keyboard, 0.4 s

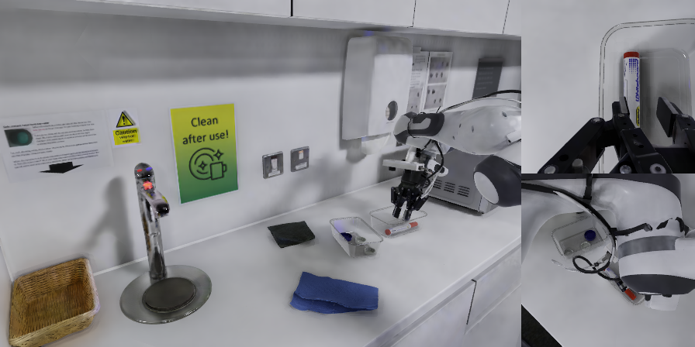R 461 482 976, -33 90 -30, -43 14 89, 35. Camera 533, -1 31 95, 100 2 0

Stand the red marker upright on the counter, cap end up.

> d1 f12 s2
